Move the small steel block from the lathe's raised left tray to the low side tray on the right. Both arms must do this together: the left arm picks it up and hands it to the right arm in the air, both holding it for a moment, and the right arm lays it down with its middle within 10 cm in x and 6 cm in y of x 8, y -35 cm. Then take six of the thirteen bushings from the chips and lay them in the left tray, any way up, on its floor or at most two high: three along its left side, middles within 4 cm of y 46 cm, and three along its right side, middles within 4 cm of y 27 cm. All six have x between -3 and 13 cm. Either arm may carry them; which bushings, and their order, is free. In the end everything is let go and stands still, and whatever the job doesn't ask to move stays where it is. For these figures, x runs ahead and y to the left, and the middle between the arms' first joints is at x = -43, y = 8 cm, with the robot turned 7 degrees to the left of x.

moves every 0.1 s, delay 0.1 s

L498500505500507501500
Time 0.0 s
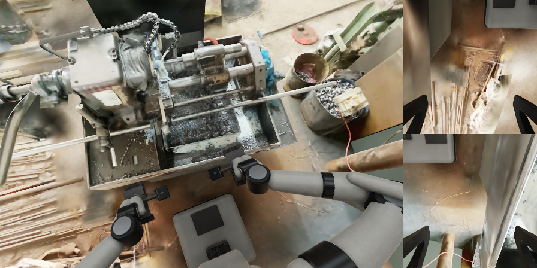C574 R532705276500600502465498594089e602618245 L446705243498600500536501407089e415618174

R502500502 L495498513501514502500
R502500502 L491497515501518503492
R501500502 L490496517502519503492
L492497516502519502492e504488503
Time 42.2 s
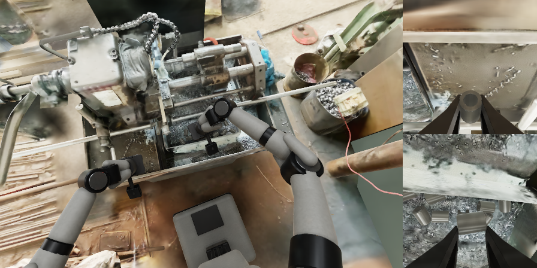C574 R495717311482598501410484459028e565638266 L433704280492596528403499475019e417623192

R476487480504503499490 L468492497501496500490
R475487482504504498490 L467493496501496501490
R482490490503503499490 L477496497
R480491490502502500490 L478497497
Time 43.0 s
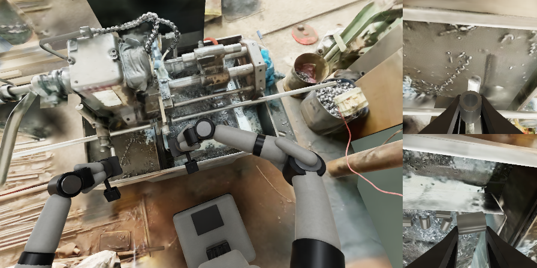C574 R478711296486599508407489464028e563635266 L415699278490595529405499470019e415620187

R466492485503503499490 L470504495501496500490
R459490481503502500490 L470506498501497499490
R462493486504503499490 L474512504500497499490
R462494487503503499490 L476516508500496500490
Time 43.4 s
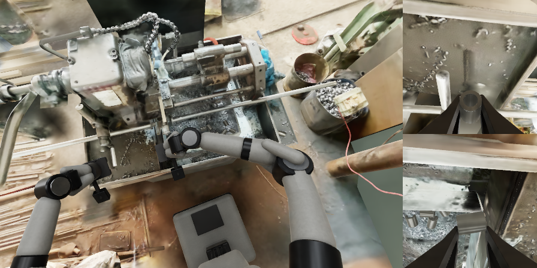C574 R467709291489599512405494469028e556636266 L404700277488595530406499466019e415621187

R461495489503503500490 L486521515
R463496492503504499490 L490523518500498498490
R463497492504504499490 L491525517500497498490
R462497491504503499490 L493526516
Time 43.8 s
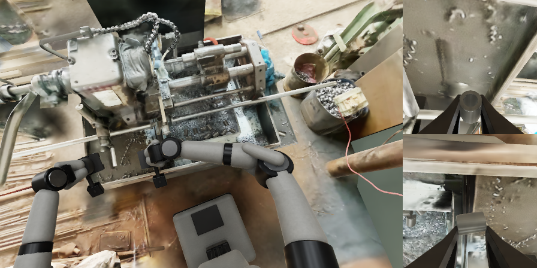C574 R453707286492598516404496472028e544638266 L396706282486595530408498462019e416627194

R466506492503503499490 L496528513
R470515495502503499490 L498529510
R482520501e475505491 L501524506
R491520503e485503494 L501518504
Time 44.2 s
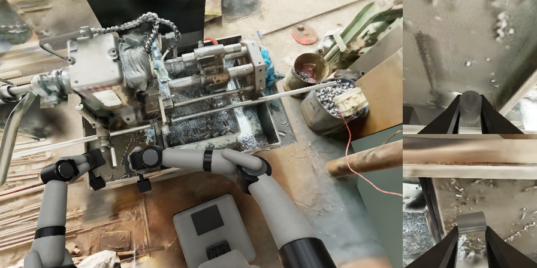C574 R442710283495598519403500475028e533640263 L393714287486595529408499461019e419634201

R495512504 L500511503
R497506505 L500508502
R496503503501500501516 L501507501500499499516
R497503502501500501516 L500506501501499499516
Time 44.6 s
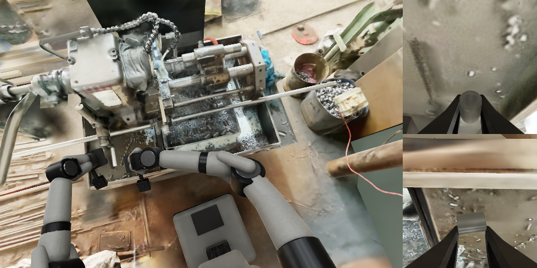C574 R441715284495598520403500476028e529641261 L393718288487595529408499462020e420636203

R500504504501501501515 L497505498500499500515
R502503506 L494504496
R501493503 L496496493
R501484501 L499487491
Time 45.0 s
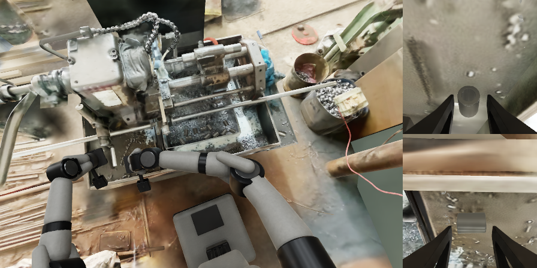C574 R441716284495598520403500476042e529641261 L393718288487595529408499461034e420636203

R500474498 L501477490
R500468498 L498472489
R500479501 L497482493
R500491505 L496494496
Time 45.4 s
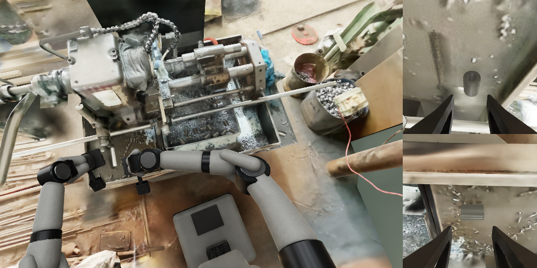C574 R441708282495598520403500475042e532639263 L394709286488595530408501461034e418631199

R500497505 L498503497
R500497505 L499504496
R499498504 L499504496
R499498503 L499504496
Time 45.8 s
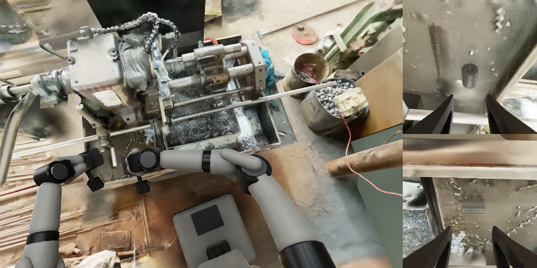C574 R442707282495598520403500475042e532638263 L394708286487594530408500461034e418630198

R499498503 L500503498
R500499502 L500503498
L500503498
L500502499
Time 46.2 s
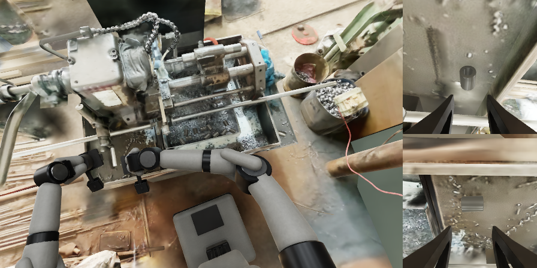C574 R441706283494598520403499476042e533637263 L394708285487595530408500461034e418630198

hold
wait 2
R512501504499501499500 L505494493
R525502508 L511488487500501500500
R534503512 L512482484500502501500
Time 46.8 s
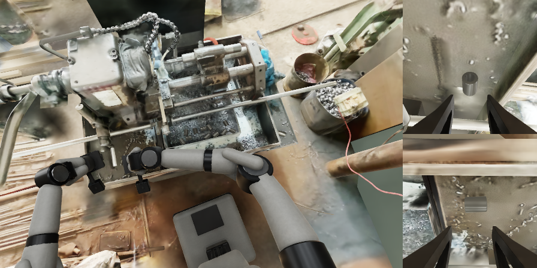C574 R444707283495598519403499477042e535637264 L396709283489595528408500461034e417629196

R535503513 L508475486
R534503510500501500500 L512477489502502501510
R533503509 L516481491501502501510
R532503511 L521488497500502501506
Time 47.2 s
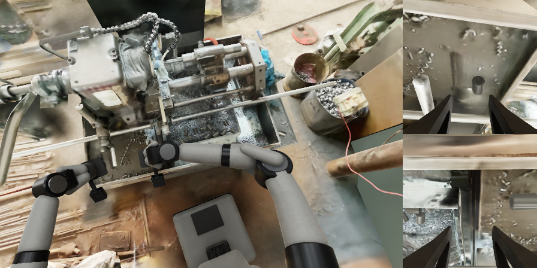C574 R458708289496598520402501479042e546636266 L402703276489595528407500464040e415623188

R533503511499500500500 L523491503501502501500
R532504511 L525494507501502500500
R531505512499500500500 L525496508501502500500
R529506515e518490499 L524496510501502501500
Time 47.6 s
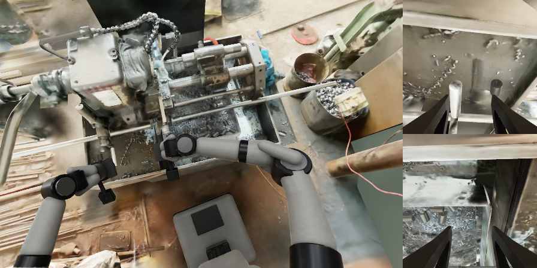C574 R470709294497598519402500481042e556633266 L411701276490596528406500466043e415620187

R527506516e515491499 L527496510501503501500
R525506519499500500500 L529497510501503500500
R526508524 L529498509501503500500
R523509527 L528500508
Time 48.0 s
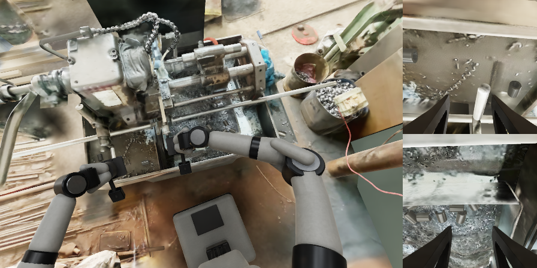C574 R481711301497598518402500481042e562631266 L420701278490596527405499469043e416620188

R519509527500501500500 L529501507501503500500
R516512527 L530501505501503499500
R514515526 L528502504501503500500
R506510514 L518500504
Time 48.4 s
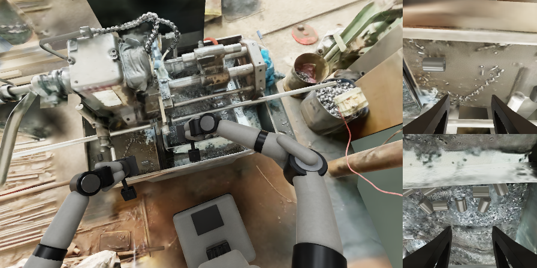C574 R490714313498598519401501484042e563632266 L431703278491596527404499472043e416621190

R500512507498499501500 L516500503
R498516508 L515501503501501500500
R502518511 L519502501
R501513503 L512500503
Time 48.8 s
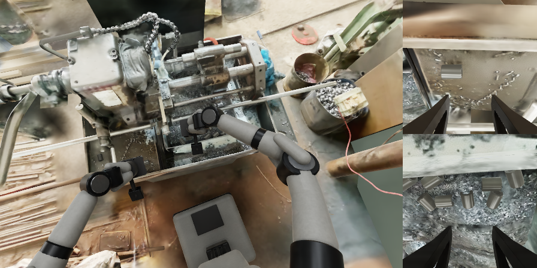C574 R492719319498598518401501485042e560634267 L436705278491596528403499474043e417622191

R497510500 L508503503
R494509500 L506505504
R497511500 L506507503
R499511499 L504507502
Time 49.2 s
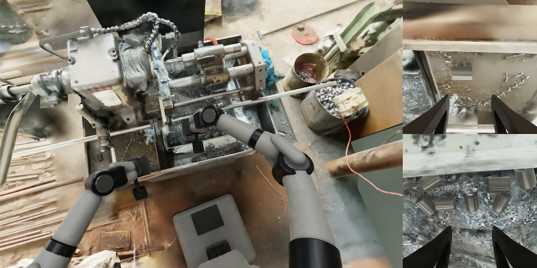C574 R492723321498598518401501485042e558637267 L440706279492596528403500475043e417623192

R498509499 L502505503
R497507500 L502504503
R497506499 L503504503
R497506499 L502504503
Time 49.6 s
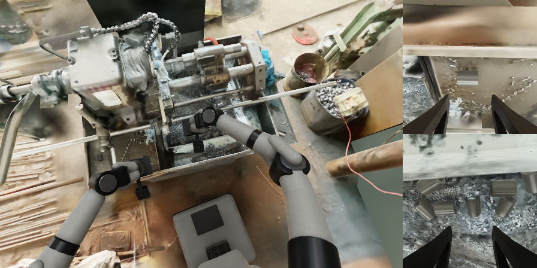C574 R492725322498598518401501485042e556639267 L441707279493596528403500475043e417624192

R497507499 L501505502
R498505498 L500503502
R497503497 L499502502
R497501497 L498501502
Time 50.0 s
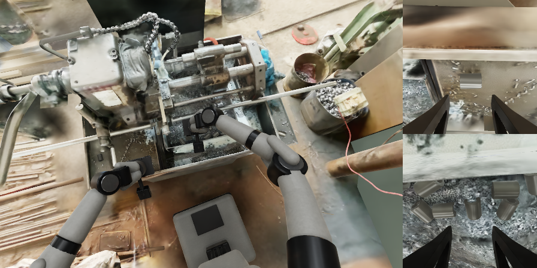C574 R493727322498598518401501485042e556640266 L442708279493596528403500475043e417625193

R497501497 L498501502
R497501497 L499501502
R497501497 L498501502
R497501498
R498501499
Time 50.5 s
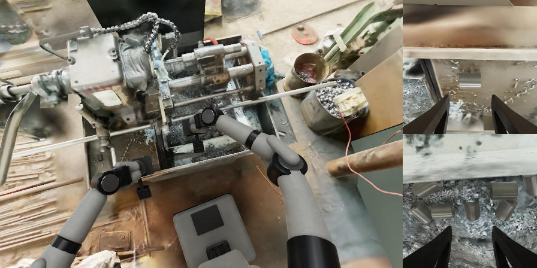C574 R492727322497598518401500484042e555640266 L442708280493596528403500475043e417625193

hold
hold
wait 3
R501505500500500500490 L500504501
R501509499500500500490 L500508503
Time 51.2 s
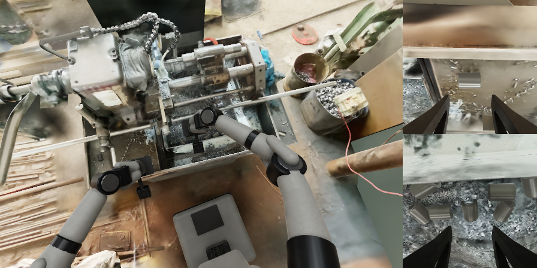C574 R492727321497598517401500483042e555640266 L442709280492596529403500475043e417625193

R501512498500500500494 L501512504
R500513499 L502512504499499499500
R499513501 L502512504
R499514502 L502511505
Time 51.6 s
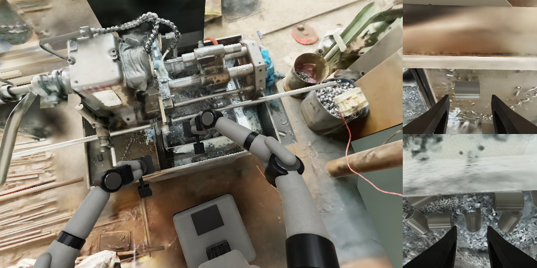C574 R493732322497598518401500483031e554642266 L441714281491596527403499474043e418628195

R497512501 L501509505
R497510500 L502506504
R497508500 L502505504
R498508500 L502505504
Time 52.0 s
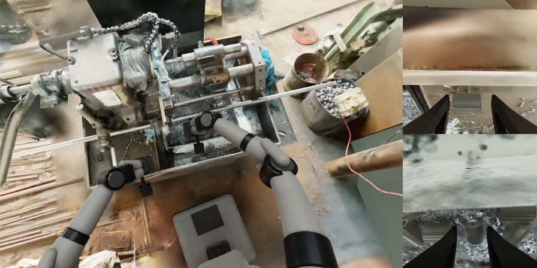C574 R492737323497598518401500483031e551645266 L441718282491596526404498474043e418631197

R498506499500500500469 L502503503501500499460
R498503499500500500469 L502501503501501499460
R500501501500500500481 L500501501501500499471
R504501502500501500481 L499501499500500499473
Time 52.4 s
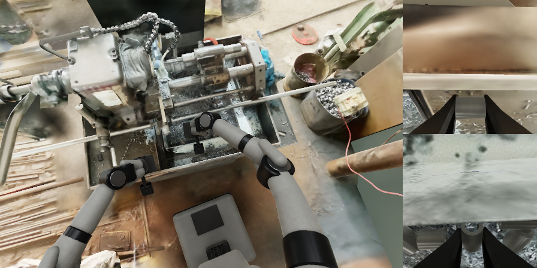C574 R492738323497598518401500483020e550646266 L441719283491596527403498474028e419632197

R504492499500501499481 L500491496500500499473
R502481496 L502481494500500499473
R501472495 L503470494
R497464499501500500490 L502463495
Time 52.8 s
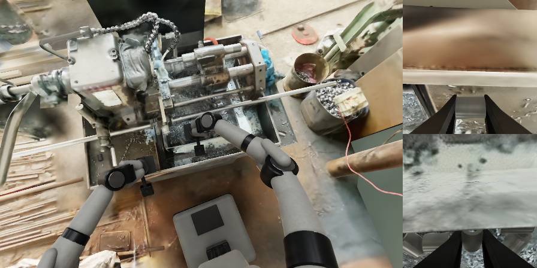C574 R493736320497599515401500483020e553644266 L442716282492596527404500473028e418630196

R498475501 L501475496
R501491501 L500489498
R503500500 L501497498
R502501498 L501497499
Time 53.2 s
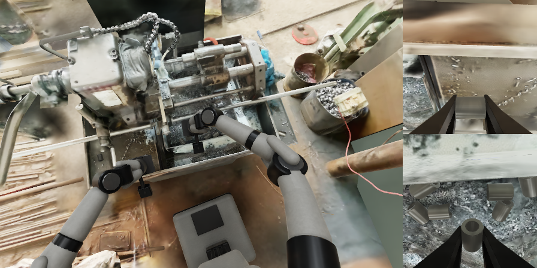C574 R491727321496598517401499483020e556640266 L442709281492596528404499473028e418625194

R502501499 L501497499
R502501499 L502497499
L501497499
L500497500
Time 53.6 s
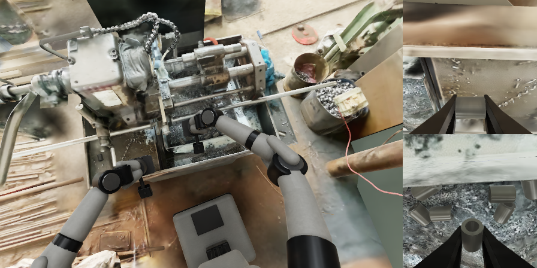C574 R492728321497598517401500483020e556640266 L442709280492596528404500474028e417625194

L500498501
L500498501
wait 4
R499485495 L491496500
R499471490 L482491500
R500477495 L484493501
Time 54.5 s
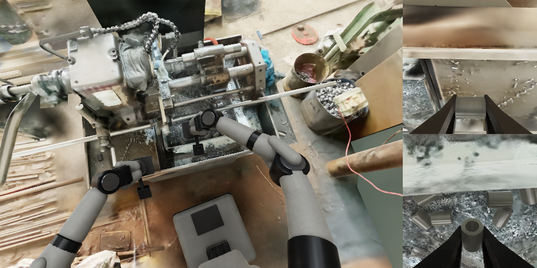C574 R492726317498599515401500483020e558639266 L442708279492596527403499475028e417624193

R497477495 L479490503500499500490
R494479482502501500490 L477490501
R495486482 L479491502
R493488484 L478492501
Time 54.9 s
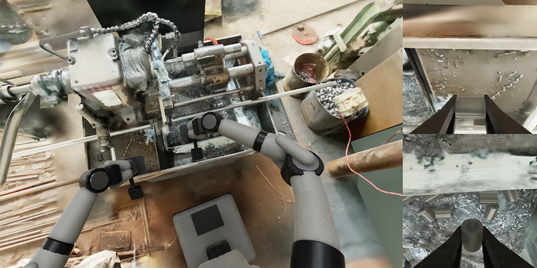C574 R490718312497599516401500483020e563634266 L435704279493596526403500475028e417622192

R491489480 L476493499
R485489471 L467492499500498500490
R481489472 L466492498
R478489475501499501490 L470495496499499500490
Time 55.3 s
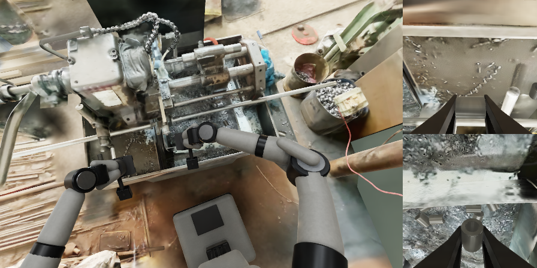C574 R486714302498598517401500484020e565631266 L426702279493596526403500475028e417621191

R474490475 L471497495
R480493483 L479498497
R477493484 L479500496
R474493485 L476501495
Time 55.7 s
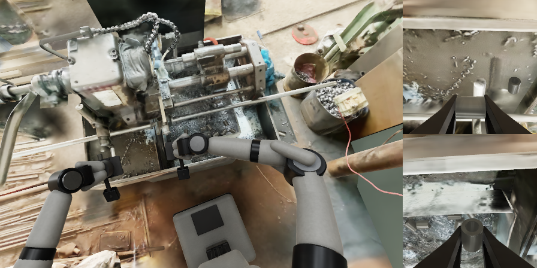C574 R478711294497598518401500484020e562631266 L417699277493596525403500475028e416620190

R467494483501499501490 L468502493
R462494482 L468505491498498500490
R464496487 L473510494
R464498492502500500490 L475514498
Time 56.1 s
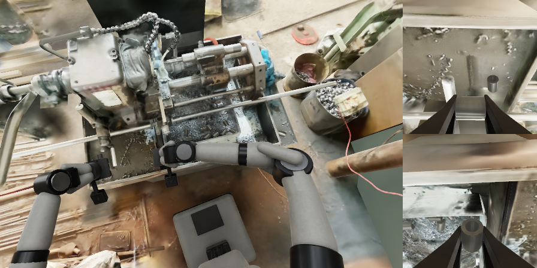C574 R466709287496598518402499482020e555633266 L406699275492597525403499474028e416621190

R464498494 L480520502
R461496493 L486526505498500498490
R461497494 L491530506498500498490
R462497495 L495531507
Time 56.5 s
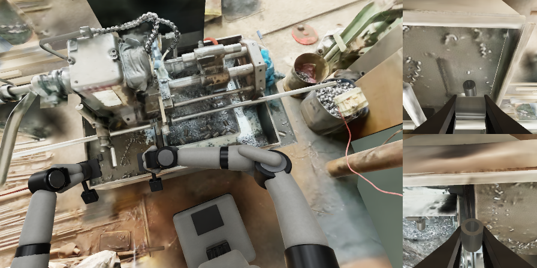C574 R453708284497598519402500483020e543635265 L396705276491597523404498473028e416626193

R466507496 L499530507
R470516498 L499528507
R483521500 L500521505
R490519501 L501516504
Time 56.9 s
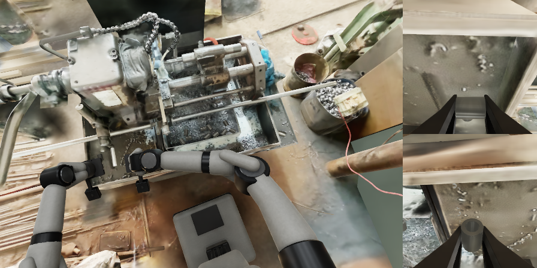C574 R443712284498598520401501484020e531639262 L395715278492597522403498474028e418632198

R494511502 L501510503
R497507502 L500507502
R496502501501499502516 L500506501500499499516
R496502501501499502516 L499506501500499499516
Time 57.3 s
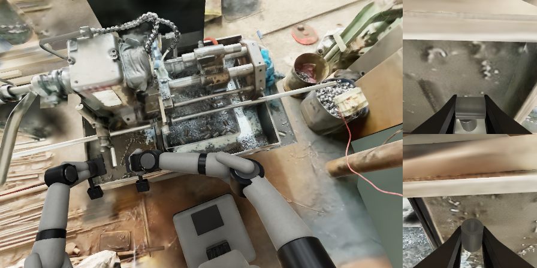C574 R442717284498598520401501484020e529641261 L395717279492597522403498474028e418634199

R499502503501500501515 L499505500500500499515
R502503504 L499505498
R501493501 L500496496
R500484499 L500488494
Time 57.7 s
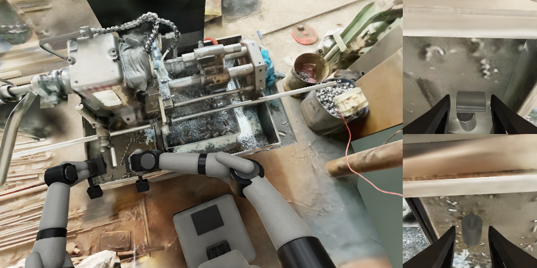C574 R441717284497598520401500484034e529641261 L395717279493597523403499474042e418634199

R500475496 L501478494
R500469496 L497470492
R500480499e502484502 L498481494
R500492504e499490501 L497495497
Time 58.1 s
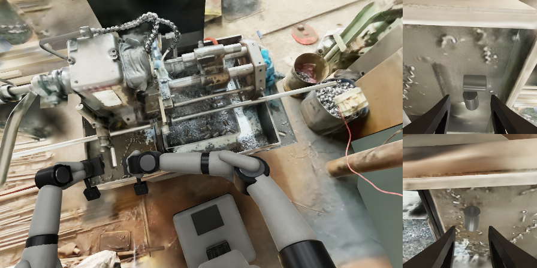C574 R441709282496598520401500483034e532638262 L396709278494597524403501474042e417629196

R500499504 L499504497
R499500503 L500505497
R499501503 L500505497
R499501503 L500505497
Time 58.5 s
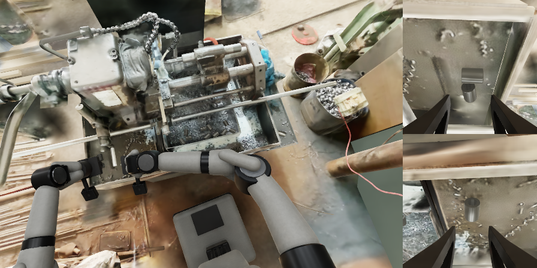C574 R442707282497598521401501483034e532635263 L396707278494597524403500474042e417628196

L500505498
L500504498
hold
hold
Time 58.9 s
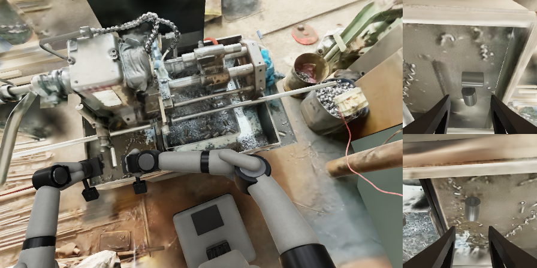C574 R442707283497598521401500483034e532635263 L396708277494597523403500474042e417628195

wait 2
R513500504 L504494498
R526501508499500499500 L507489497
R537503512 L510483497501501501500
R538503512 L510477499502502501500
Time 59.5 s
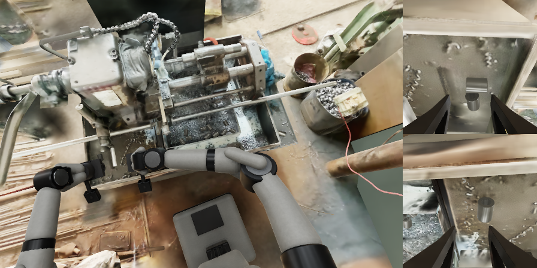C574 R448708285497598520401500484034e537635264 L398708275494597522403500474042e416627194

R535501509499499498514 L512479500502502501494
R535501509499499498514 L512482500502501501494
R535501510499499499508 L515486502
R536502509 L515488504502501501500
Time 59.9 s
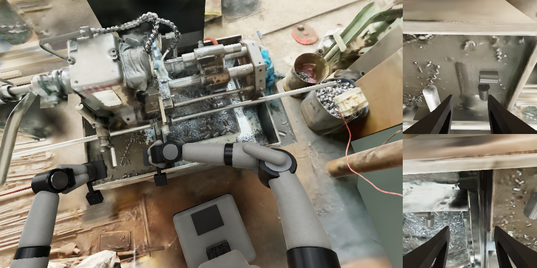C574 R461709290499598519401502484047e548633266 L404702274494597523403500476036e416622191

R536502511499500498500 L515492506
R535502511 L516494506502502500500
R533502512 L517495506
R533503512499499499500 L518495507
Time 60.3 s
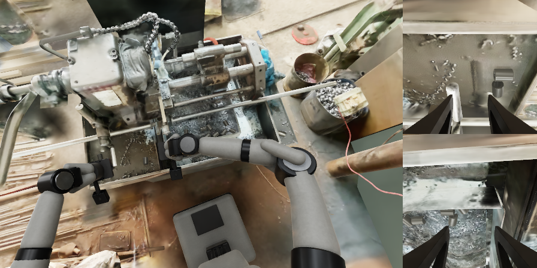C574 R475710295500598519401503485047e558630266 L410701275495597524403500477036e416621190

R533503514 L518495508502501501500
R532502515499499498500 L518495508502502501500
R532503517 L519496507
R531503519 L518496507
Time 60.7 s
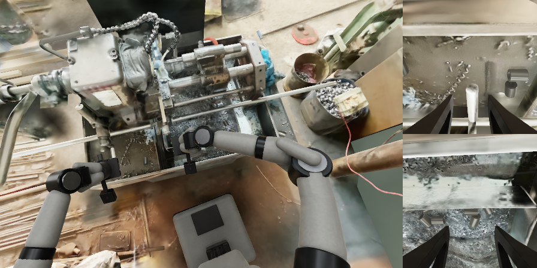C574 R487712299501599516402504483047e565628265 L416701276494597524402499478036e416620190

R533504523500501498500 L521497508502502500500
R532503523 L522497508503503500500
R530503523 L520498507
R530504521500500499500 L520498506
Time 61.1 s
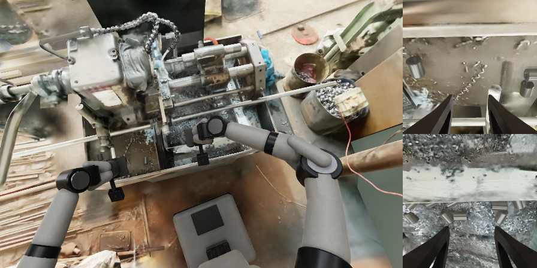C574 R499713308503599516402505484047e569626264 L423702278494596526402499480036e417620191

R530504523 L520498506
R530505521499500498500 L521498506502502500500
R530506520 L520499506502503500500
R530506521 L520500505
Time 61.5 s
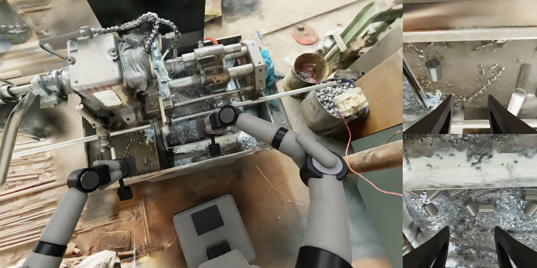C574 R510714317504599516402507484047e571626264 L430703279494596526402499481036e417621192

R530506520499500499500 L520501504
R530507520 L521501503
R518505511 L514499503
R512510507499500499500 L512500504502502500500
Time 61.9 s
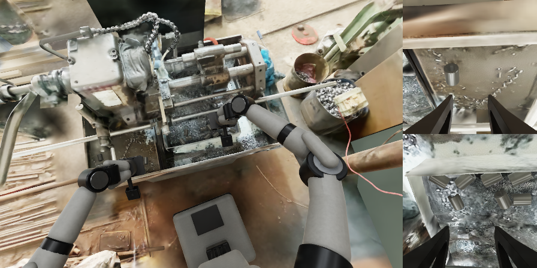C574 R522716326506599515401508485047e572627264 L436704279494596527402499482036e417622193

R508514507 L511502504
R511516509 L512504503
R507511503 L508503502
R501509501 L505503502
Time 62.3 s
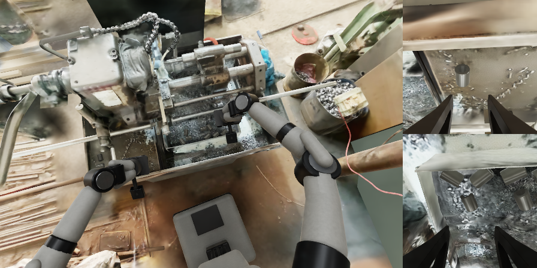C574 R527720329506599515402509485047e570630265 L439705280494596528401499483036e418622194

R498509501 L504504503
R500511501 L504505503
R501511499 L502504502
R500508500 L501503503
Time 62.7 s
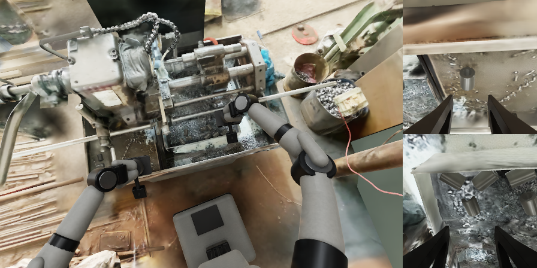C574 R528724330506599515402508485047e569633265 L441707280495596528401500484036e418624194

R499506500 L501502503
R499506500 L501503503
R500506500 L500503503
R500506500 L500503503
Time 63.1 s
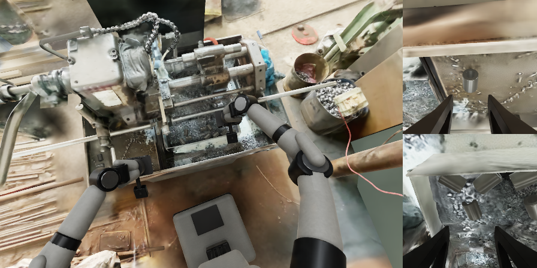C574 R528726331506599515402508485047e568634266 L442708281495596528401500484036e418624195

R499504500 L500501502
R498502499
R498501499 L499500502
R498500499 L499500502
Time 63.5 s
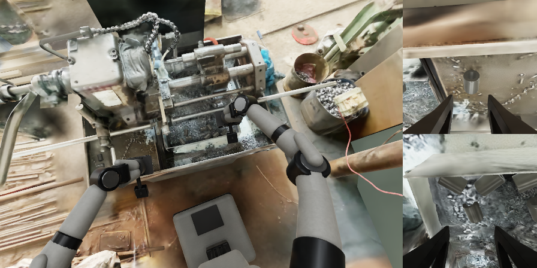C574 R528727331506599515402508484047e567635266 L442708281495596528401500484036e418625195

R498500499 L499500502
R498501499
R499500499
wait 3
R501508501500500499492 L499505503500501500500
R502515502500500499492 L499510505
